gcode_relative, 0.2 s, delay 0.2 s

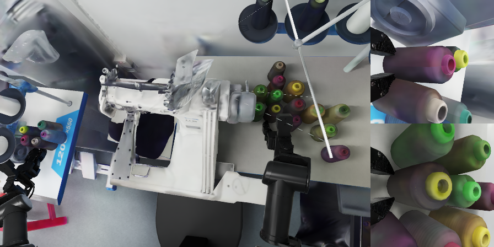R 499 -377 29, 62 1 -78, 2 -100 0, 36. L 357 727 23, 78 19 -59, 24 -97 0, 28. Camera 296 -195 1051, 19 18 -97, 5 -98 -17

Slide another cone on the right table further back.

T1 G91 G1 X-11.2 Y-0.8 Z1.5 A0.0 B0.0 C0.0 S34.8
T2 G91 G1 X-8.7 Y-1.6 Z4.1 A0.0 B0.0 C0.0 S28.2
